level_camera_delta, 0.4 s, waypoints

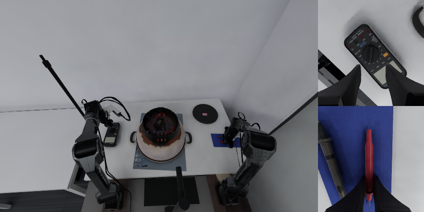R 423 877 428, 0 100 -1, -12 -1 -99, 9. L -346 750 499, 4 98 17, 77 8 -63, 35. Camera 891, -2 76 65, 100 2 0

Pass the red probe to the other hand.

R481417498524478502491 L596384461534477458499
